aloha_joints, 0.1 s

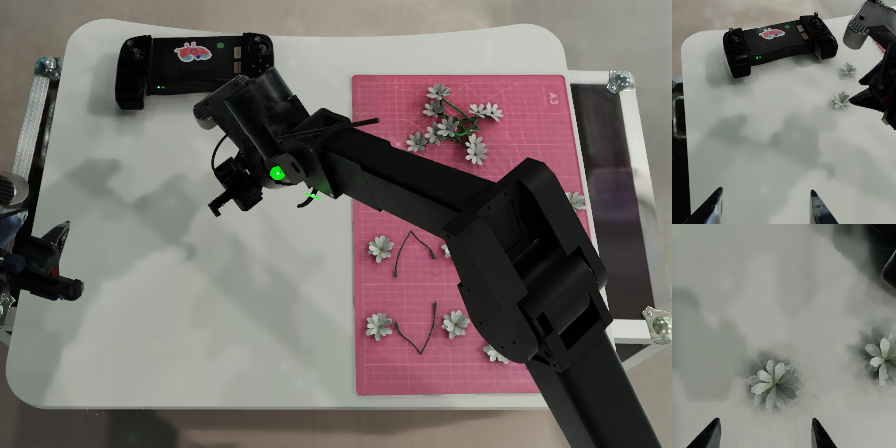R joints 39 139 105 -23 0 0, 443 82 54, 39 35 -85, 66 -75 0, 43. L joints 4 49 28 -13 18 12, 298 267 208, 80 -26 -54, -30 -95 0, 42. Camera 0 -4 845, 42 -2 -91, -2 -100 1
[0.064, 0.858, 0.493, -0.220, 0.309, 0.207, 0.45, 0.677, 2.420, 1.838, -0.409, -0.001, -0.007, 0.45]

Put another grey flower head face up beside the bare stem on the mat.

[0.064, 0.858, 0.493, -0.220, 0.309, 0.207, 0.46, 0.673, 2.486, 1.877, -0.380, -0.004, -0.010, 0.46]
